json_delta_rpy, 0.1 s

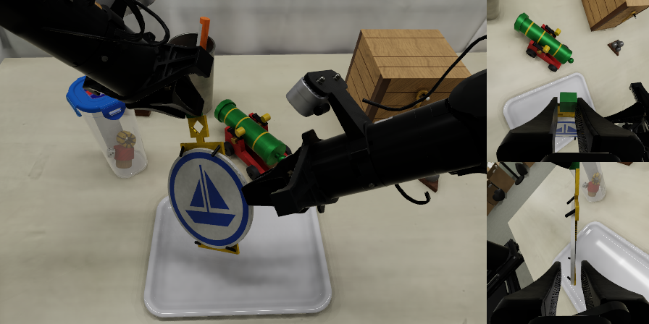R 231 -14 177, 14 77 -63, 72 -51 -47, 21. L 315 73 223, 26 -53 -81, -34 -83 43, 17. Camera 20 10 484, 63 -1 -78, 1 -100 2

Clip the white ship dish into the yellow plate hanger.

{"right": {"position": {"x": -1.0, "y": -5.7, "z": 4.8}, "grip": 0.22}, "left": {"grip": 0.00}}
